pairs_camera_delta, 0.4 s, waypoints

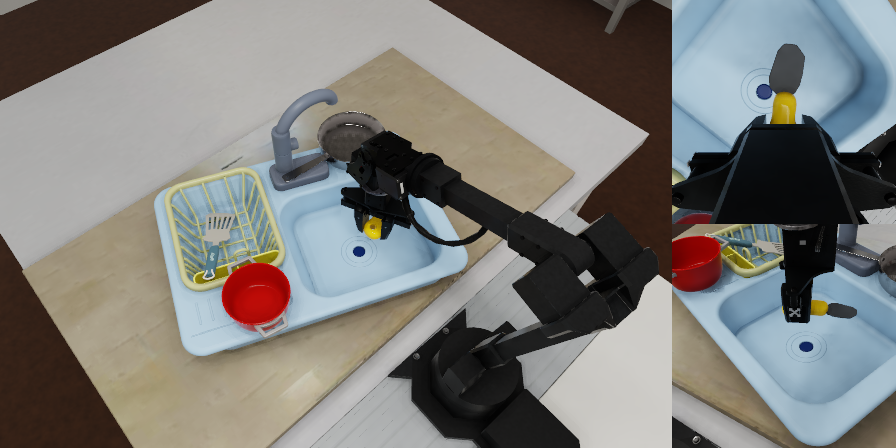R 55 2 743, 1 56 83, 91 34 -24, 27. Camera 736, 0 -56 -83

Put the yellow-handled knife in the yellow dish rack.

position x=-148 y=-22 z=+9 rotation rx=+2.3 ry=+13.2 rz=+16.8 grip=-27
